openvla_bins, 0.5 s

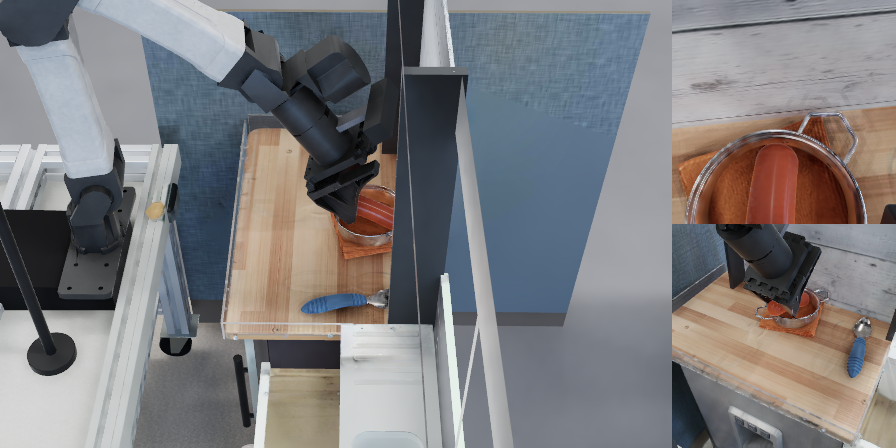R 17 -25 1198, 60 62 51, -14 71 -69, 41. Camera 881, 0 -70 -72

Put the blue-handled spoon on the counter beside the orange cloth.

109 136 81 128 120 101 142
